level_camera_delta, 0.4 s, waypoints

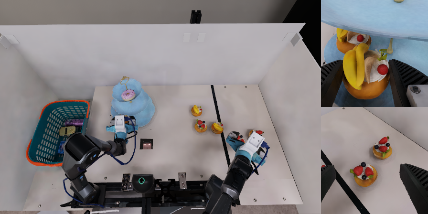R 403 772 283, 52 58 63, 77 0 -63, 93. L -202 891 470, -5 42 91, 100 2 5, 61. Camera 935, 0 85 52, 100 -1 0

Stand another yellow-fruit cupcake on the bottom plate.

R500499500500500500501 L508509506499502497515
